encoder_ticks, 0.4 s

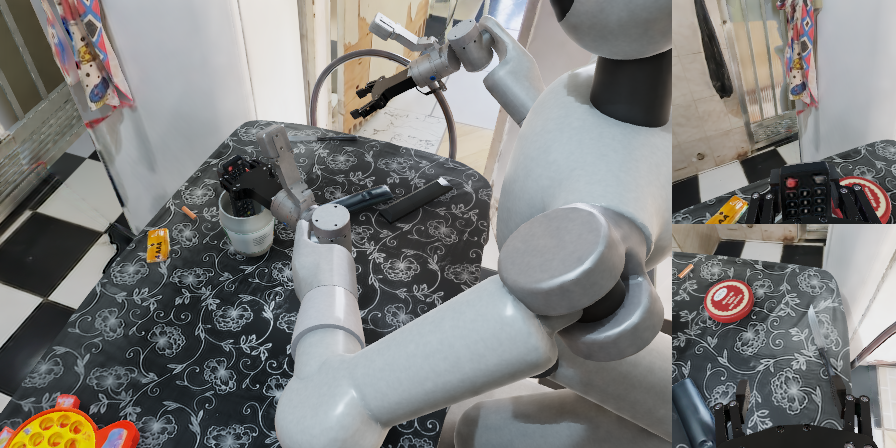R joints -5 12 25 -116 -14 55 52, 463 -322 167, 78 23 -58, 26 -97 -4, 71. L joints -50 26 88 -89 -57 -12 45, 574 -6 197, 94 -33 -9, -33 -94 0, 40. Camera 68 611 916, 29 -60 -75, -90 -43 -1
1990,2186,2337,726,1891,2676,2644,71,1474,2345,3046,1033,1395,1917,2564,40

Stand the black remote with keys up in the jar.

1990,2186,2337,726,1891,2676,2644,71,1507,2302,3052,1124,1398,1886,2542,0
